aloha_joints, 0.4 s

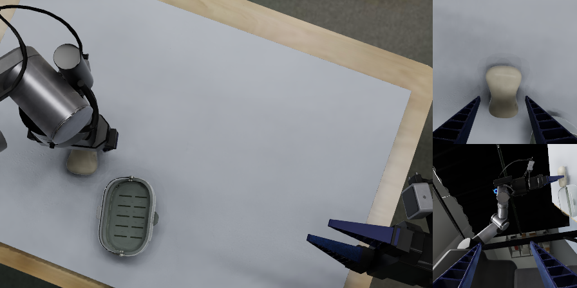R joints -28 -35 41 -42 -152 96 -119, 260 -84 256, 0 99 14, -25 14 -96, 76. L joints -17 45 -32 -85 46 73 51, 274 315 33, -1 0 -100, 26 -97 0, 72. Camera 160 29 1125, 18 7 -98, 36 -93 0
[-0.302, 0.790, -0.553, -1.477, 0.799, 1.266, 0.884, 0.70, -0.489, -0.605, 0.717, -0.741, -2.651, 1.681, -2.075, 0.74]

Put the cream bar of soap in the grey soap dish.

[-0.313, 0.764, -0.566, -1.421, 0.785, 1.234, 0.904, 0.70, -0.489, -0.605, 0.717, -0.741, -2.651, 1.681, -2.075, 0.74]
